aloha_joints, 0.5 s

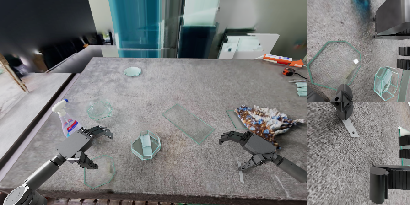R joints -97 63 -90 64 142 -61 58, 411 -407 27, -2 38 -92, -98 -19 -5, 120, tips -62 -30 152, -101 -166 147, -77 -187 143, -6 -90 64. L joints -64 -90 -113 103 -109 -58 -80, 393 261 102, -6 -35 -94, 99 -15 -1, 123, tips -62 50 146, -92 187 127, -70 213 122, -11 105 32. Torso joints 88. Base. Camera 58 1 730, 73 0 -69, 0 -100 -1
[-1.125, -1.567, -1.972, 1.790, -1.909, -1.011, -1.395, 0.95, -0.062, 0.050, 0.146, -0.092, 0.187, 0.127, -0.070, 0.213, 0.122, -0.011, 0.105, 0.032, -1.695, 1.100, -1.576, 1.125, 2.485, -1.064, 1.019, 0.97, -0.062, -0.030, 0.152, -0.101, -0.166, 0.147, -0.077, -0.187, 0.143, -0.006, -0.090, 0.064, 0.088, 0.000, 0.000, 0.000]

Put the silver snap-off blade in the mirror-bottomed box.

[-1.125, -1.567, -1.972, 1.790, -1.909, -1.011, -1.395, 0.96, -0.062, 0.050, 0.146, -0.092, 0.187, 0.127, -0.070, 0.213, 0.122, -0.011, 0.105, 0.032, -1.794, 1.097, -1.555, 1.238, 2.498, -1.031, 1.015, 1.00, -0.062, -0.030, 0.152, -0.100, -0.166, 0.147, -0.077, -0.187, 0.143, -0.006, -0.090, 0.064, 0.088, 0.000, 0.000, 0.000]
